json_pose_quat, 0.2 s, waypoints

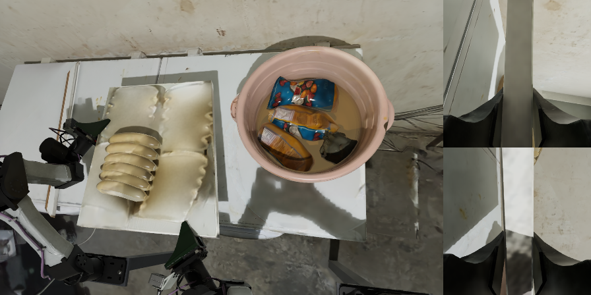R 142 95 172, 77 64 -5, 9 -3 100, 29. L 470 442 125, 88 -45 -14, 15 0 99, 28. Camera 147 -196 928, 28 26 -93, 8 -97 -24
{"right": {"position": [0.142, 0.095, 0.172], "rotation": [0.265, 0.335, 0.644, 0.635], "gripper": 0.029}, "left": {"position": [0.470, 0.442, 0.125], "rotation": [0.573, 0.628, 0.415, 0.323], "gripper": 0.028}}

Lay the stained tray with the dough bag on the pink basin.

{"right": {"position": [0.177, 0.080, 0.209], "rotation": [0.287, 0.297, 0.649, 0.639], "gripper": 0.000}, "left": {"position": [0.473, 0.449, 0.178], "rotation": [0.579, 0.603, 0.414, 0.358], "gripper": 0.000}}
